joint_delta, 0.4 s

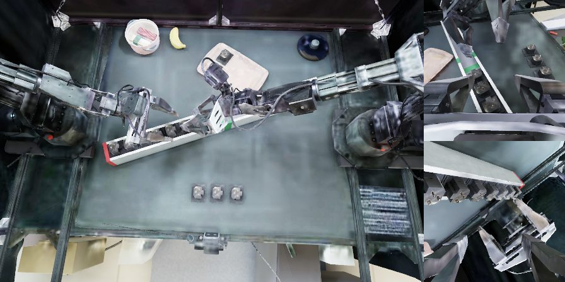R joints 1 7 26 28 -5 12, -11 70 170, 1 87 -50, -78 32 54, 62. L joints -2 -21 67 10 -18 -4, -24 121 139, -9 -87 -48, -99 14 -7, 62. Camera -270 -1 813, 30 2 -96, 4 -100 -1

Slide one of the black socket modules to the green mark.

R451484519470567416471 L498526459538561428493
